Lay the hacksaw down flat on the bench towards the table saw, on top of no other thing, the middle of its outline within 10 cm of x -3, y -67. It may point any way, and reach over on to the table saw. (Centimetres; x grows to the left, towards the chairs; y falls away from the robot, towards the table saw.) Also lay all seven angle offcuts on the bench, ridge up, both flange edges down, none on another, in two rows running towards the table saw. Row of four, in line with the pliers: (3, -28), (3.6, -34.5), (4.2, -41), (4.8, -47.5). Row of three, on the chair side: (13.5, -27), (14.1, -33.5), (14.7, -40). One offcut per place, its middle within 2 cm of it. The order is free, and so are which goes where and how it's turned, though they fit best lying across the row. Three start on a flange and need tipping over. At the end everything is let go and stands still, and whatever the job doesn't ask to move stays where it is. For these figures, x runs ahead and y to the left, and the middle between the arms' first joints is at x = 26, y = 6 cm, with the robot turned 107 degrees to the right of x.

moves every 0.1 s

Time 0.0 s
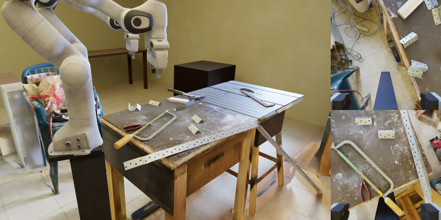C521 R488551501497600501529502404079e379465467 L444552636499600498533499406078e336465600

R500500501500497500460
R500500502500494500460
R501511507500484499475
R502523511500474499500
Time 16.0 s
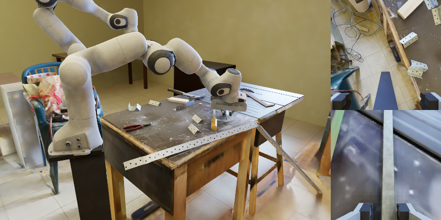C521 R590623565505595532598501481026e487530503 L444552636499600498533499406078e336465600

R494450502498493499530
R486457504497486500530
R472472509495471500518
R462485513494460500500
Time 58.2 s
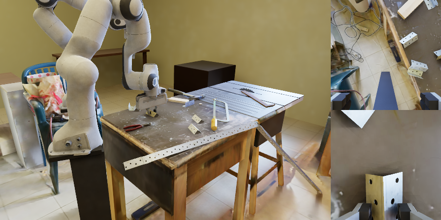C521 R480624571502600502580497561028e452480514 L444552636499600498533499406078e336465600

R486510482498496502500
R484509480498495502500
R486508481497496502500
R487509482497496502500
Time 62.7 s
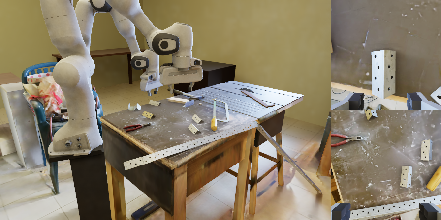C521 R519571504500600502592499539076e418459482 L479610619500600499440499420048e408470614

R529477468497503501500 L507502499
R518487482497501501500 L505503499
R511495492497499501500 L503504500
R507499496497498501500 L501504501
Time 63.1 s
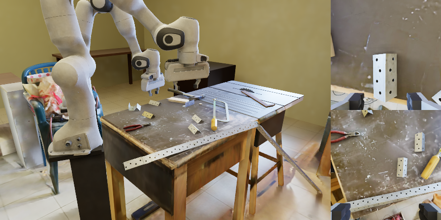C521 R523566499501600503593498536076e419459481 L480610619501600499440500420048e409470614

R507499496497498501500 L500504501
R507499496497498501500 L500502501
R507499496497499501500
R507500496497499501500
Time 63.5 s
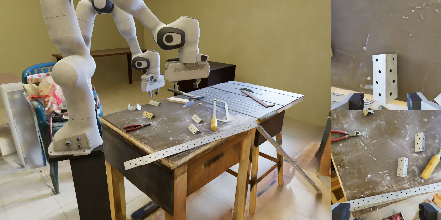C521 R523566498500600502593499537076e419459481 L480612619500600499439500420048e410471614

R506501497497499501500 L500498501
R505502498
R504503500
R502502501
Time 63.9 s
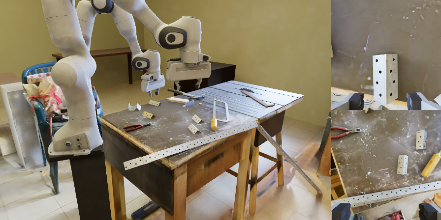C521 R525566497499600500592501538076e420459481 L480612619500600500439500421048e410471614

hold
hold
hold
hold
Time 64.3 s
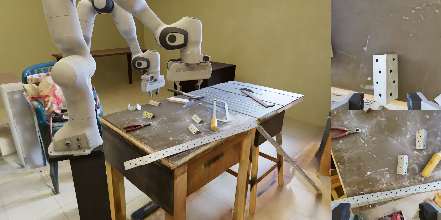C521 R525567498499600500593501538076e421459481 L480612619500600500439500421048e410471614

hold
hold
hold
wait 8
L500502499500499500516
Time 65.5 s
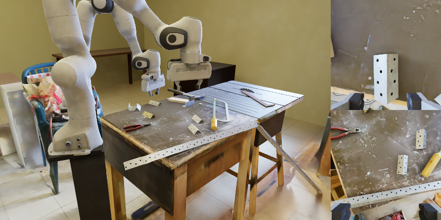C521 R525566498499600500593501537076e421459481 L481611619501600500439500420051e410471614

L501505499500499500516
L502508498500499500510
L503510498
L504513498
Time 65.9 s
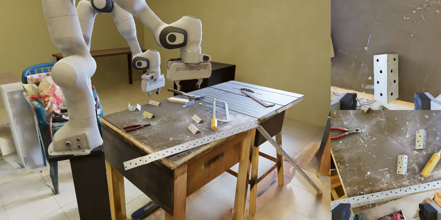C521 R525566498499600500593501537076e421459481 L481611619501600500440500420064e410471614

L505516497
L505519497
L505521497
L506521497
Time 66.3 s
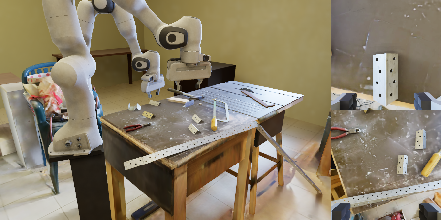C521 R525566498499600500593501537076e421459481 L480613619500600500440500420064e411472614

L507521497
L507521498
L507521498
L507521498
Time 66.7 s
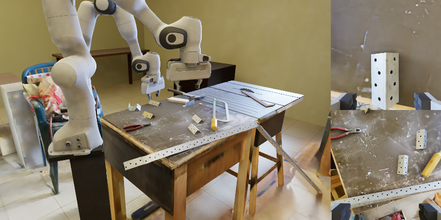C521 R524566498499600500593501537076e421459481 L480615619500600500440500420064e413473614

L507522498
L507521498
L507521498
L507522498
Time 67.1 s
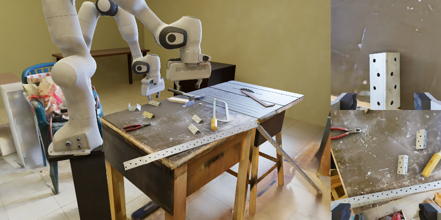C521 R524566497499600500593501537076e420459481 L480618619500600500440500420064e415475614

L507521498
L507522498
L507522498
L507519498
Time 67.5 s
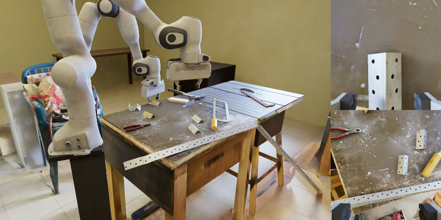C521 R524566498499600500593501537076e420459481 L480621619500600500440500420064e417477615

L507518498
L507518498
L506518498
L506519498
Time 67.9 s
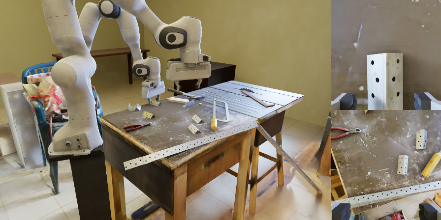C521 R524566498499600500593501537076e420459481 L480623619500600500440500420064e419478615

L506519498
L506519498
L506519498
L506520498
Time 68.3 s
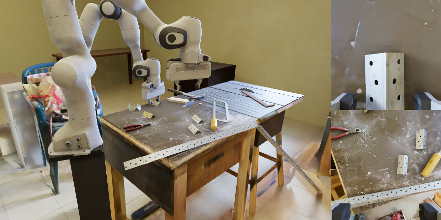C521 R524566498499600500593501537076e420459481 L480625619500600500440500420064e420479615

L506520498
L506520498
L506519498
L506519498
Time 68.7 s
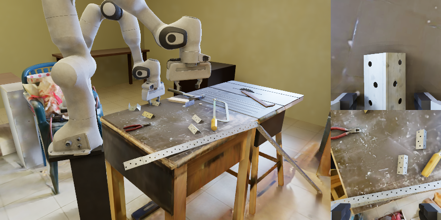C521 R524566498499600500593501537076e420459481 L480626619500600500440500420064e421480615

L506519498
L506519498
L506519498
L506519498
L506519498
L506519498
L506519498
L506519498
L506521498
L507523498
L508525498
L508527498
L509529497
L509531497
L500500500
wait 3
L500498499
L501497499
L501498499500500500483
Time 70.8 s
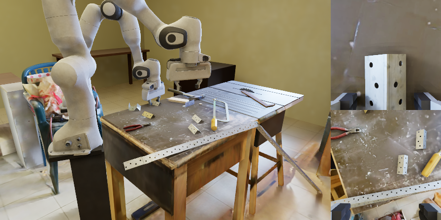C521 R524566498499600500593501537076e420459481 L481626619501600500440500420058e421480615

L501499498500500500483
L500501498500500501479
L500502498500500501493
L500502498500500501491
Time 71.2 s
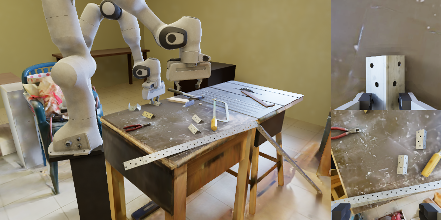C521 R524566498499600500593501537076e420459481 L482624619502600500440501420029e421479615

L497506498
L497507498
L497507498
L498507498
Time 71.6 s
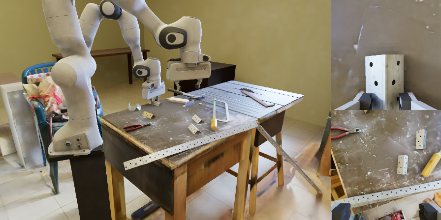C521 R524566498499600500593501537076e420459481 L481624619501600500440500420030e420479615

L498507498
L499511498
L499514498
L499516498
L499518498
L500518497
L500517497
L503517492
L505517487
L509516480
L512515475
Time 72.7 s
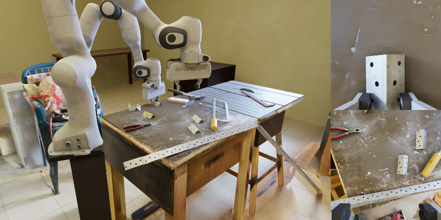C521 R524566498499600500593501537076e420459481 L482624617501600500440501420031e421479614

L514513471500501501500
L515512471
L516512472500503501500
L517511473500503502500
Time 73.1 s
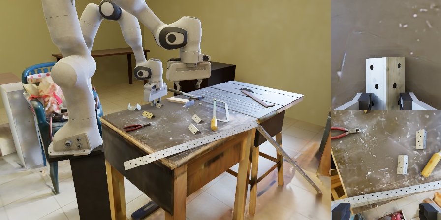C521 R524566498499600500593501537076e420459481 L485624610502600500439501421031e422480611

L518511474500504502500
L518511475500504501500
L519512474500504501500
L519511474500505501500
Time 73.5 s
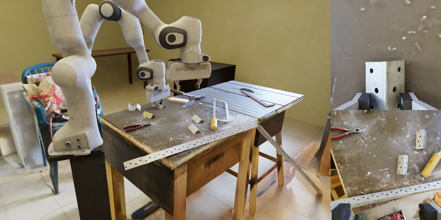C521 R524566498499600500593501537076e420459481 L489624603501600500436501424031e423482608

L519510474500505501500
L519511474500506501500
L519511474500506501500
L519513474500507501500
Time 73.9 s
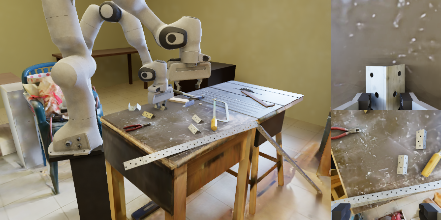C521 R524566498499600500593501537076e420459481 L494625596501600500431501428032e425483605

L518513475500507501500
L517512477500507501500
L515511480500506501500
L511508485499504501500
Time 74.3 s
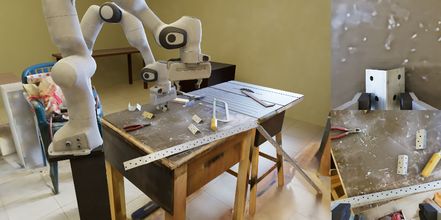C521 R524566498499600500593501537076e420459481 L497624591501600500427501432032e426485603

L509508487499504501500
L509508488499504501500
L509507488500505501500
L510508488500505501500
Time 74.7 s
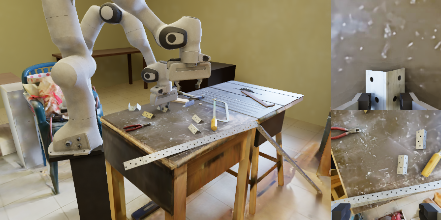C521 R524566498499600500593501537076e420459481 L498624588501600500426501433032e427485603

L509508489500505501500
L509509490499504501500
L508508490499504501500
L507508492499504501500
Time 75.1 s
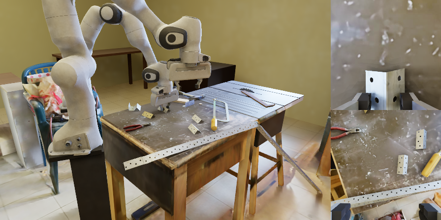C521 R524566498499600500593501537076e420459481 L499624587501600500424501434032e427486602

L506509494499503501500
L506509495499503500500
L506509495
L506509495
L506509495
L500500500500500500500
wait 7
L500492500
L500485500
L500466500
L500448500
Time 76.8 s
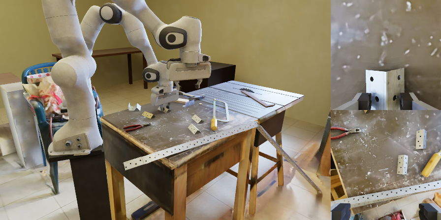C521 R524566498499600500593501537076e420459481 L499623586500600500424500435032e426485602

L506447503500493499524
L511452505499486499524
L520467512499472499514
L530480518498460499500
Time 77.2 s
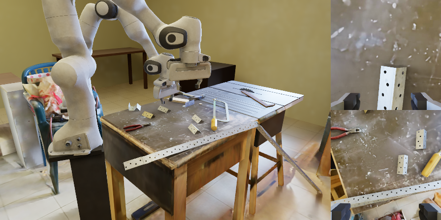C521 R524566498499600500593501537076e420459481 L503612589500600502436501423055e422480603

L541489522498452499500
L548493522498448499500
L552497519498447499500
L554500516498446499500
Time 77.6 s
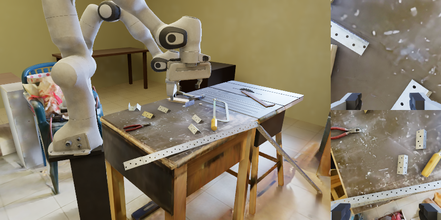C521 R524566498499600500593501537076e420459481 L514610598500600502483502401054e425483603

L555501515498446499500
L556500515498446499500
L556499516497447499500
L556498516497447498500
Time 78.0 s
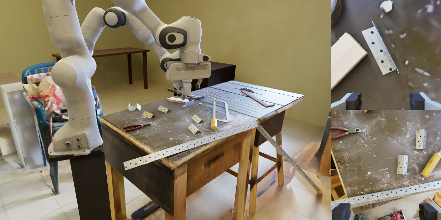C521 R524566498499600500593501537076e420459481 L527611605499600502538503408054e431491601

L549498512497456498500
L542497508498464498500
L530497500498478499500
L521496495497488499500
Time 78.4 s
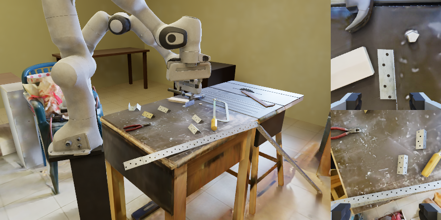C521 R524566498499600500593501537076e420459481 L536612610499600503568503426054e436498601

L515494492497494499500
L511493492497497498500
L509492493497498498500
L508492493497498498500
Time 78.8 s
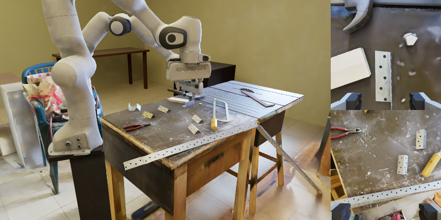C521 R524566498499600500593501537076e420459481 L538611609499600502570502429054e436499600

L507493494497499499500
L505496496
L503499499
hold
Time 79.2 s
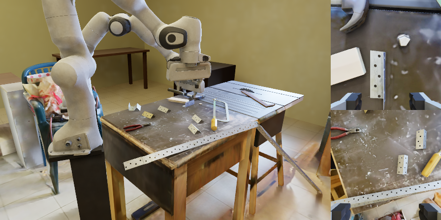C521 R524566498499600500593501537076e420459481 L539610607500600500571500430054e436499599

L500502502
L499502501
hold
hold
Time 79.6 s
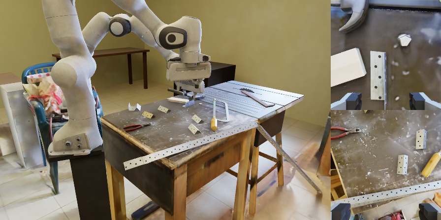C521 R524566498499600500593501537076e420459481 L539610608500600500570500429054e437500599

hold
hold
L504502503500500499468
L507506506500500499468
L507515507500500499481
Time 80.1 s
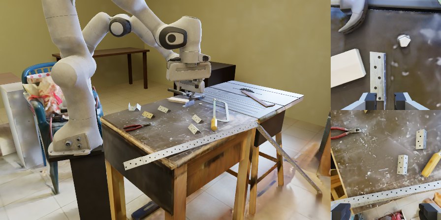C521 R524566498499600500593501537076e420459481 L540611608500600500570500429017e437500599

L506524506
L505527505500500500508
L505527503
L505518501
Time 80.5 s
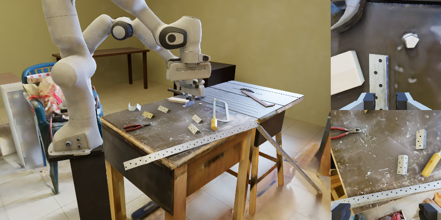C521 R524566498499600500593501537076e420459481 L540618609498600501570502429022e439504599

L505510500
L505503500
L504500500
L504499500
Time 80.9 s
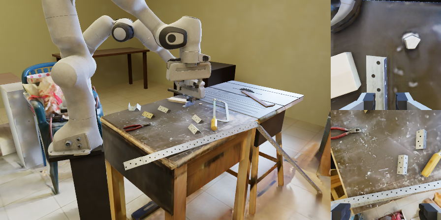C521 R524566498499600500593501537076e420459481 L540619609499600502570502429022e440506599

L502500500
hold
hold
hold
